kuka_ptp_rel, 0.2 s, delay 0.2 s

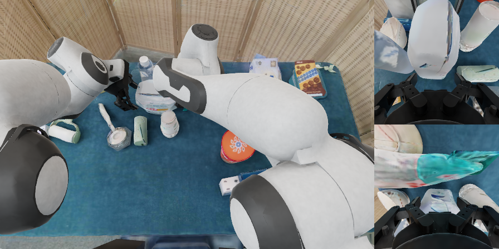R joints 17 39 8 -94 12 136 53, 634 61 87, -2 24 -97, -100 -9 0, 85. L joints 1 30 4 -111 -44 134 76, 617 220 70, 6 -47 -88, -99 -12 0, 85. Camera 220 1 830, 37 2 -93, 7 -100 1

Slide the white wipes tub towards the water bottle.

R: PTP_REL {A1 0.00, A2 0.56, A3 0.04, A4 0.04, A5 -0.03, A6 0.51, A7 -0.25}
R: GRIP(85.0)
L: PTP_REL {A1 -0.04, A2 0.23, A3 0.01, A4 0.36, A5 0.10, A6 -0.12, A7 -0.14}
